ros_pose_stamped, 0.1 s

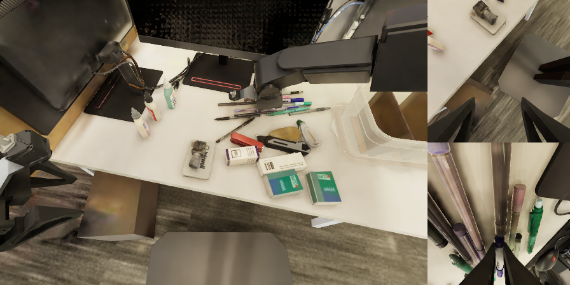R 629 -144 14, 37 -28 -89, 93 6 37, 9. L 292 243 171, 24 -43 -87, -87 -50 0, 56. Base. Camera 219 26 461, 50 0 -87, 0 -100 0
right_pose: {position: {x: 0.6293, y: -0.1435, z: 0.0138}, orientation: {x: 0.685, y: 0.689, z: 0.033, w: 0.234}}
right_gripper: {position: 0.0094}
left_pose: {position: {x: 0.2919, y: 0.2430, z: 0.1705}, orientation: {x: 0.837, y: -0.486, z: 0.219, w: 0.128}}
left_gripper: {position: 0.0564}
base: {forward: 0.0000, left: 0.0000, turn_left: 0.000}

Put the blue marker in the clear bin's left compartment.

right_pose: {position: {x: 0.6245, y: -0.1445, z: 0.0235}, orientation: {x: 0.683, y: 0.693, z: 0.024, w: 0.230}}
right_gripper: {position: 0.0000}
left_pose: {position: {x: 0.2919, y: 0.2430, z: 0.1704}, orientation: {x: 0.836, y: -0.486, z: 0.219, w: 0.128}}
left_gripper: {position: 0.0572}
